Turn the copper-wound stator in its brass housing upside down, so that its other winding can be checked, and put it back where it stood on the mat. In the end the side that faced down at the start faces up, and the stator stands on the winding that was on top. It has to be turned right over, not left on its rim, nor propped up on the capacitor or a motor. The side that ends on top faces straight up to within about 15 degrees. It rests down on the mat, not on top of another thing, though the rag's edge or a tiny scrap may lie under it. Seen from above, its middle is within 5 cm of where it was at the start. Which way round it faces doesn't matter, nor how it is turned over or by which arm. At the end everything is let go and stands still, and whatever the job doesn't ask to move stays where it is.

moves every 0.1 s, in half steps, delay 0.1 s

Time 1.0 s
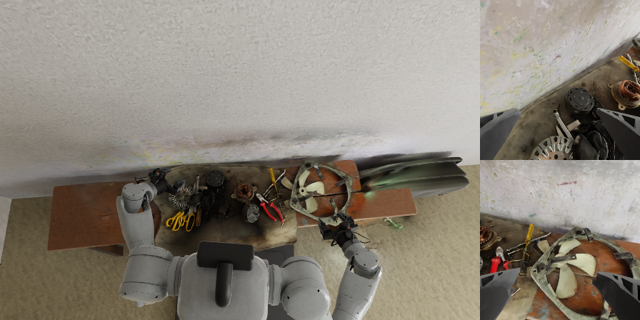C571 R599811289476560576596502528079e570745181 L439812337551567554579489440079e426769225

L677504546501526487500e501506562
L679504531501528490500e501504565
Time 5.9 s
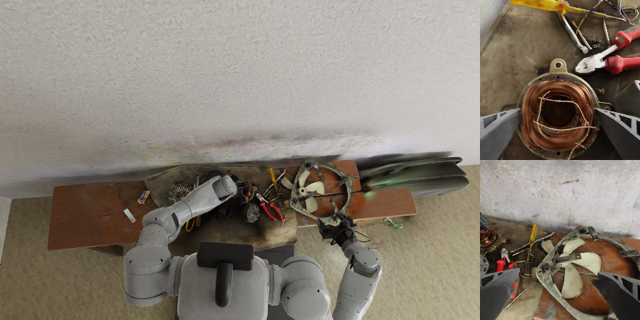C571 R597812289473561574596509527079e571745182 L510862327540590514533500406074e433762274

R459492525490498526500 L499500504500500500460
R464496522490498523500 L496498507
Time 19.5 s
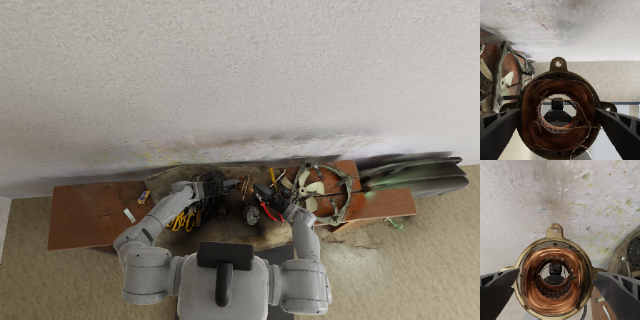C571 R520814322421497561496600500079e566767221 L506812325598504518505400498073e411762257

R473498503
R478496504
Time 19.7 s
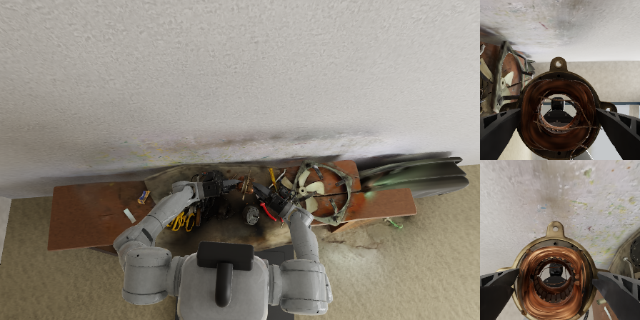C571 R517814322421497561496600500079e566767221 L506812325598504518505400498073e411762257

R483496504
R487496502
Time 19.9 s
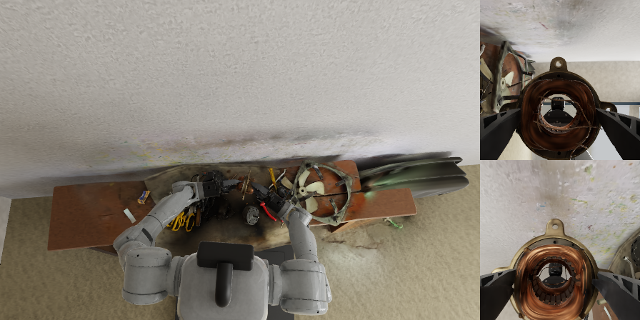C571 R515814323421497561496600500079e565768222 L506812325598504518505400498073e411762257

R493498502
R494498500
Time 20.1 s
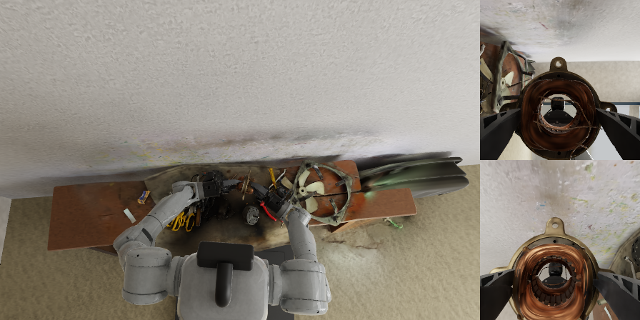C571 R515814323421497561496600500079e565768222 L506812325598504518505400498073e411762257

R496498502
R496498502
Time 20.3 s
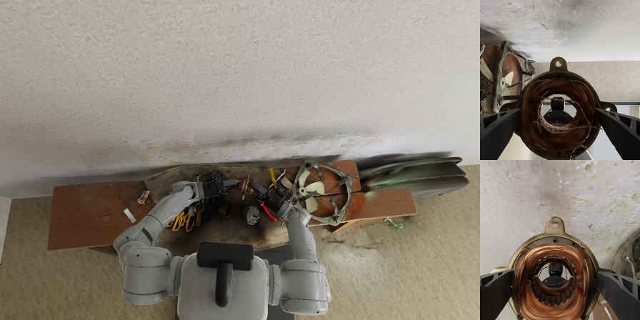C571 R514814323421497561496600500079e565768222 L506812325598504518505400498073e411762257

R497496500
R497498500
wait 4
R500498500500498500460
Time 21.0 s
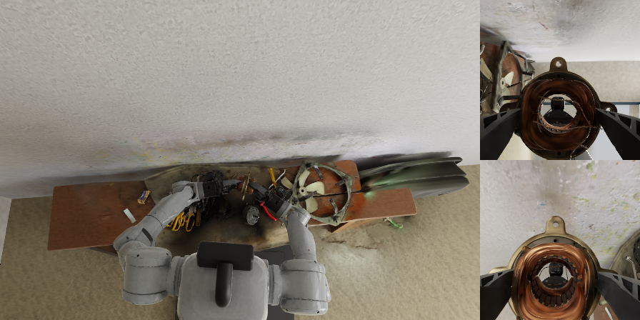C571 R514813323421497561496600500079e565768222 L506812325598504518505400498073e411762257

R500498500500498500460
R500502500499500499460
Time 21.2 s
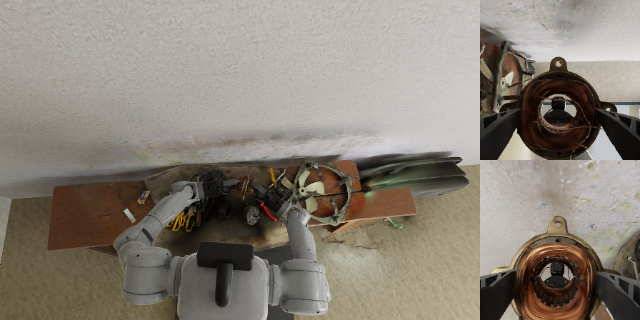C571 R514813323421496561496600500074e565768222 L506812325598504518505400498073e411762257

R500502500499500499460
R500504500499500499460
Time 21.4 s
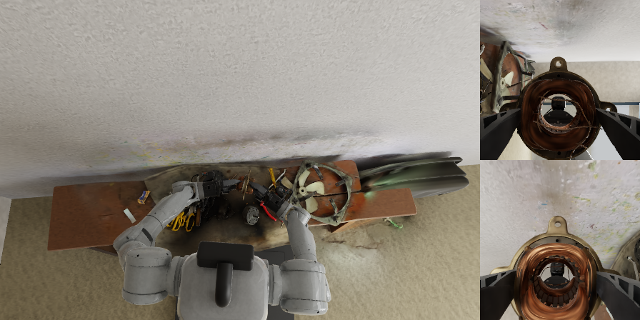C571 R514813323421497561496600500074e565768222 L506812325598504518505400498073e411762257

hold
hold
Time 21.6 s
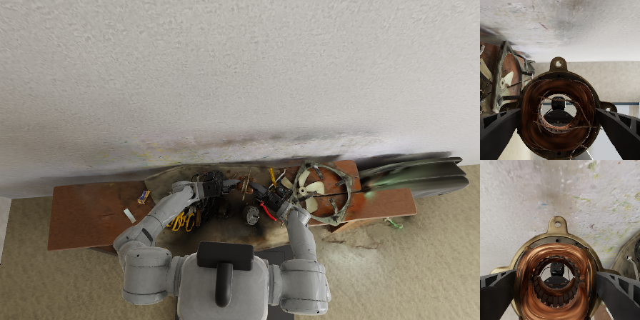C571 R514813323421497561496600500074e565768222 L506812325598504518504400499073e411762257

L499500499500500500514
L499500499500500500507
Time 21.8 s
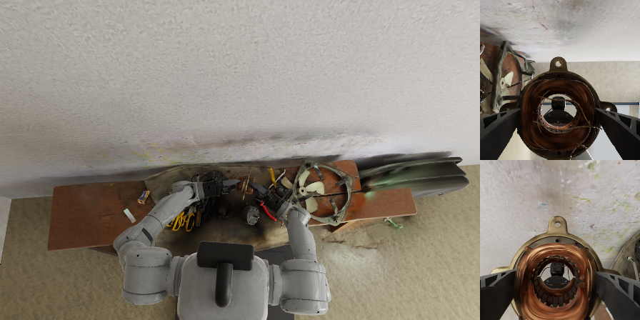C571 R514813323421497561496600500074e565768222 L506812325598504518505400498073e411762257

L500500500500500500505
hold
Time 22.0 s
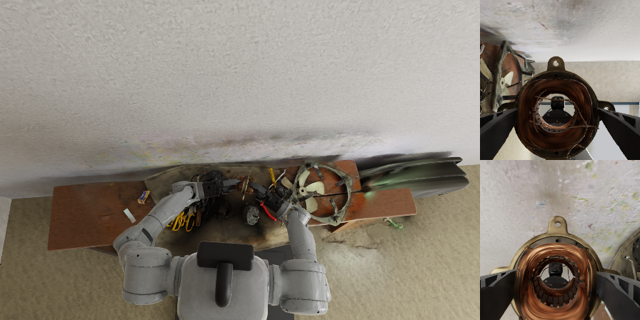C571 R514813323421498561497600499074e565768222 L506812324598504518505400498079e411762257

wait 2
L486500504
L472500507
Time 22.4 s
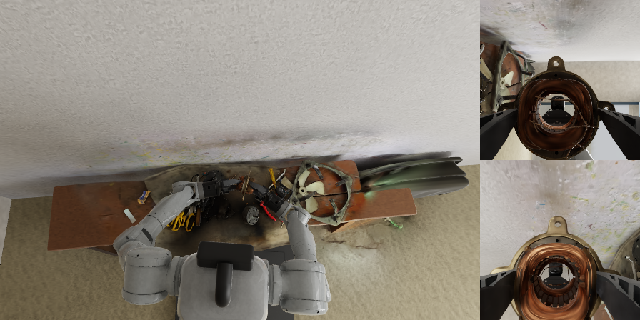C571 R514813323421498561496600499074e565768222 L506812324598504518504400498079e411762257

L447504514
R506502503 L426506522500498506500
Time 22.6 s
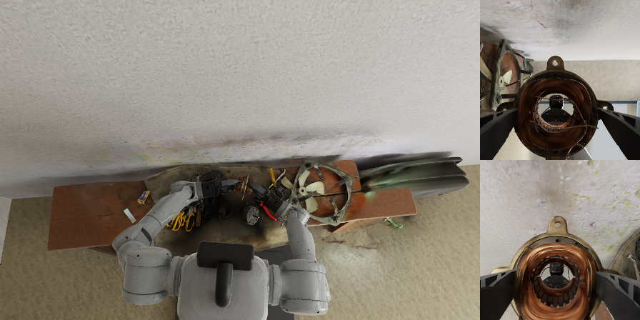C571 R513813323420497560496600499074e564768222 L504811324599503517503400499079e410761257

R500500500500500500490 L500500500500500500500
R500500500 L500500500
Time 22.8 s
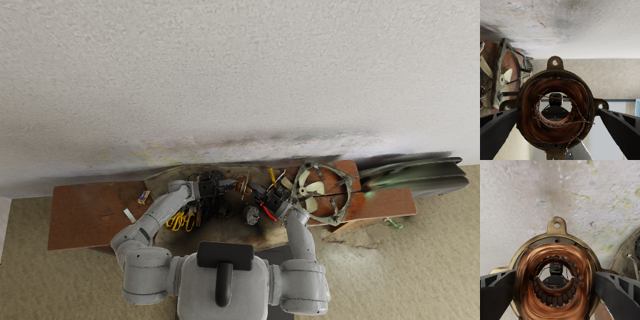C571 R513814322420498560497600499074e564768222 L501810325599502517503400498079e409761258

R496486502 L509510490
R490476505505500507490 L490522493498502509500
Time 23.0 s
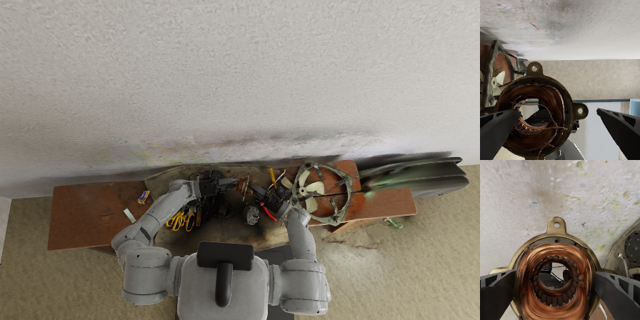C571 R514817322420501560499600497074e565768222 L503808325599499517499400498079e410761258

R493474507505500507490 L491524495498502509500
R495476506505500507490 L493522496499500507500
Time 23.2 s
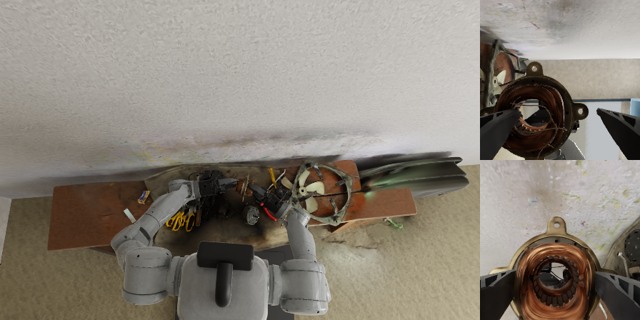C571 R513816322420501560499600497074e565768222 L503808325599500516500400498079e410761258

R497482506504500504490 L491524495497500506500
R497488506 L493524493496500507500
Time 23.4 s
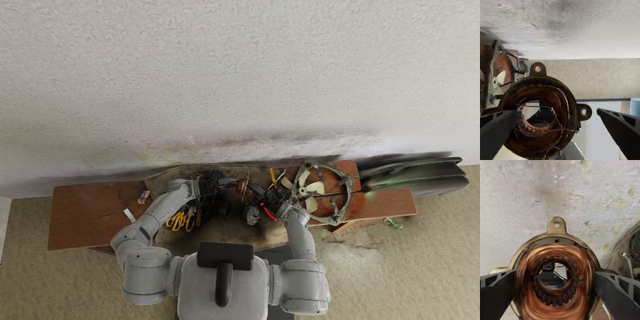C571 R513815322420499560497600498074e564768222 L503808325599500516500400498079e409761258

R499490504 L494520495497500506500
R497488503 L497516495
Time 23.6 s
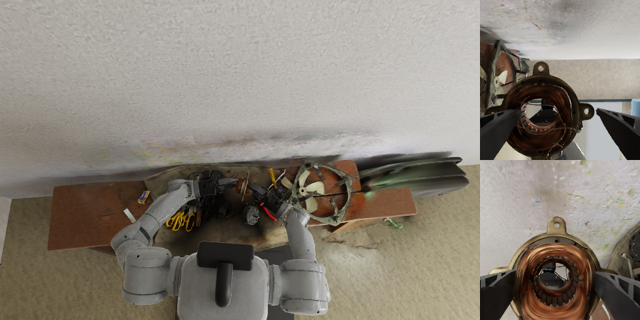C571 R513815322420499560497600498074e564768222 L502809325599500516501400498078e409761258

R497488503 L496516496
R497490503 L497516495
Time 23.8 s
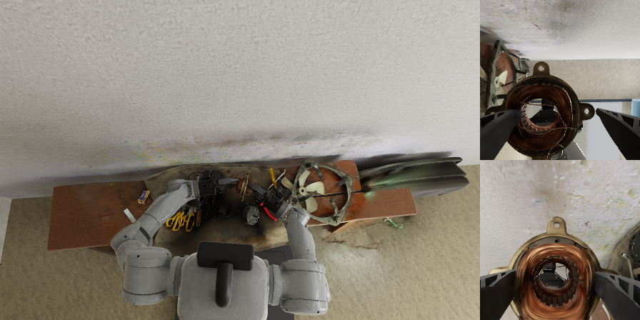C571 R513815322420499560498600498074e564768222 L502809325599500516500400498077e409761258

R499492501 L497516495
R499492501 L497518495
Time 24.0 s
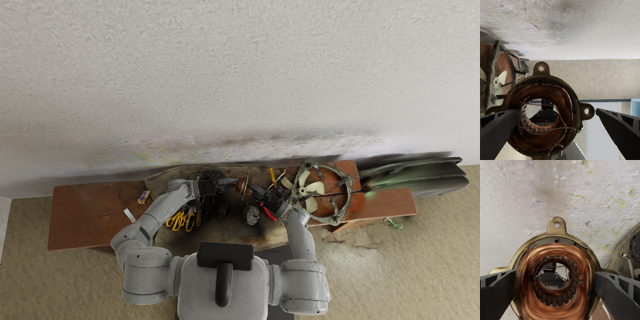C571 R513815322420499560498600498074e564768222 L502808325599500516500400498077e409761258

R499492501 L491516495
R499494501 L484516497497500506500
R499496501 L467516500497500506500
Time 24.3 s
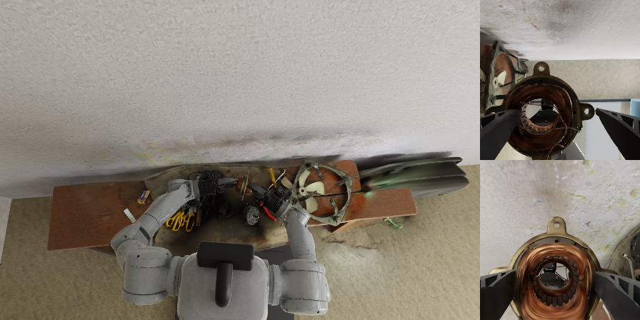C571 R513814322420499560497600499074e564768222 L502808325599499516500400498077e409761258

L451514507499500507500
L427512510499500513500
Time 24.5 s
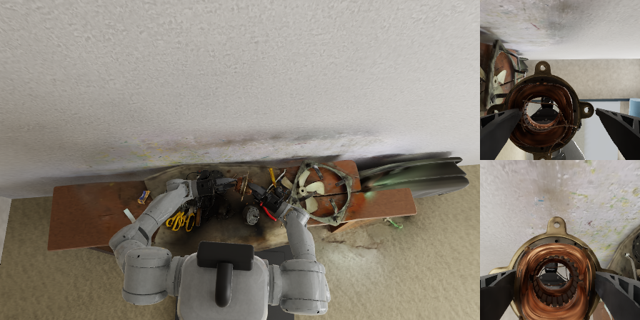C571 R512813322420497560496600499074e564768222 L499808325599500516501400498077e408760258

R503510500 L414498512501500514500
R504522493494500495490 L412484505503498521500
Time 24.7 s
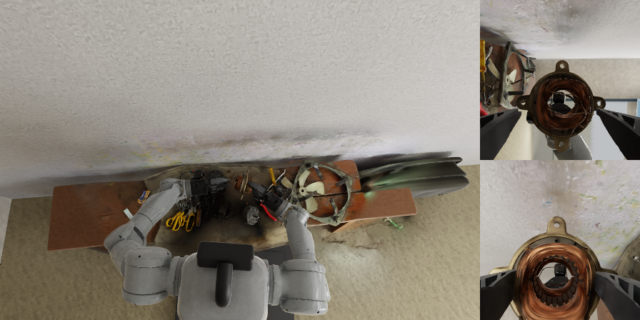C571 R512811323420495560494600501074e564768222 L491810325599506515506400499078e403757258

R503520494496500496490 L413480498505498531500
R503510494 L420476490506500532500e421428477
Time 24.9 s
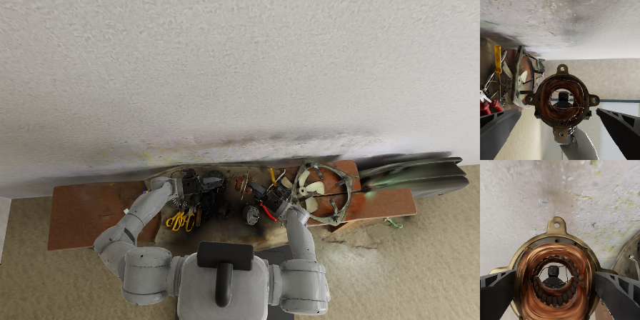C571 R513813323420497560496600500074e564768222 L482810325598516516516401499078e397752256

R500506497 L426474490506500529500e431424484
L445486486503502524500
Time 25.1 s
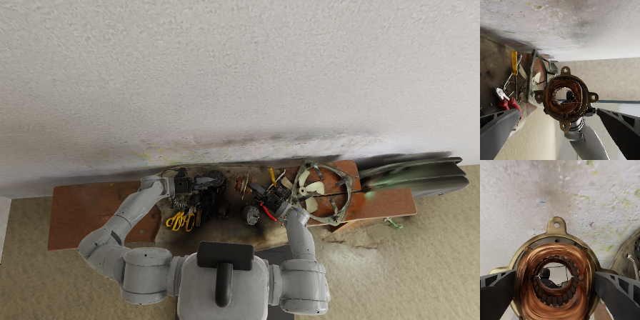C571 R513813323420497560496600499074e564768222 L474807325595526517527404497078e389745253

L463490488501502517500
L482490500502500507500
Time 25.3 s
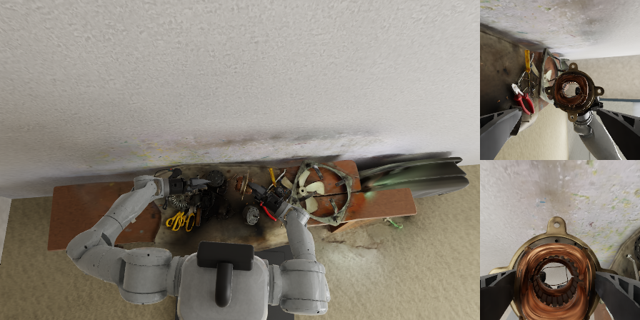C571 R513813323420497560496600499074e564768222 L469807323593534516535406496078e384740252

L492492506
L499494507
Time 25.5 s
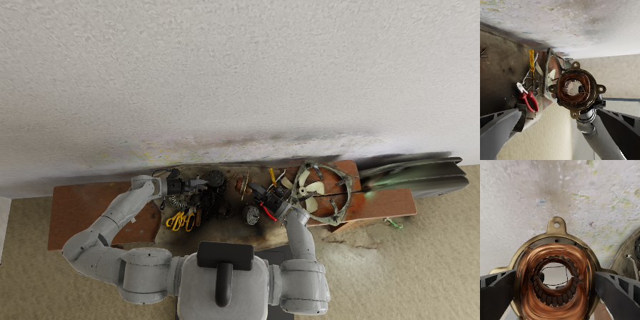C571 R513813323420497560496600499074e564768222 L467806322592536516537407496078e383738251

L499494507
L499494507
L499494507
L500496506
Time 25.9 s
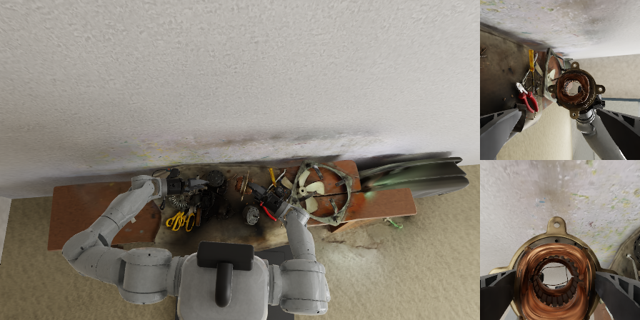C571 R513814323420497560496600499074e564768222 L467806322592536516537407496078e383738251

L500496503
hold
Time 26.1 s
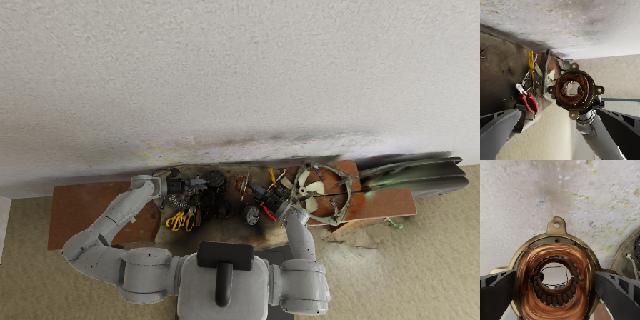C571 R513814323420497560496600499074e564768222 L467806323592536516537407496078e383738251

hold
hold
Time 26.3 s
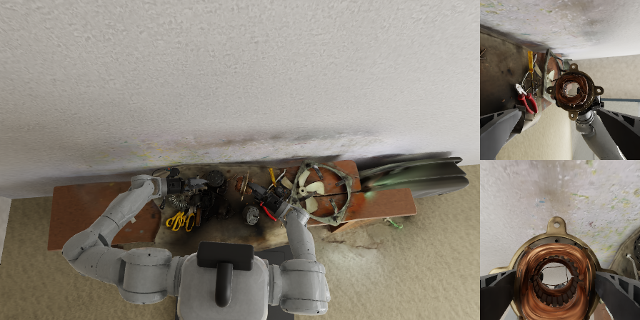C571 R513814323420497560496600499074e564768222 L467806323592536516537407496078e383738251

hold
R500502500497498495490
R500504500497496489490
R500502503498494482490
